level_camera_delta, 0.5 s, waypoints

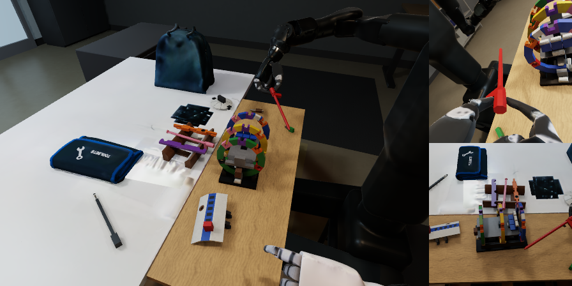R 196 406 769, 27 42 -87, -87 50 -3, 14, tips 9 94 175, 10 130 186, -6 89 119, -24 94 123, -44 99 121. L 99 423 221, -61 49 62, -71 -69 -15, 24, tips -13 103 175, -12 150 179, 3 103 116, 23 104 115, 41 111 118. Camera 570, 0 63 77, 100 0 0

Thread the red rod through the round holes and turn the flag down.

R510550540485531477486t500500500i500500500r500500500 L500500500500501500504t500501500i500500500
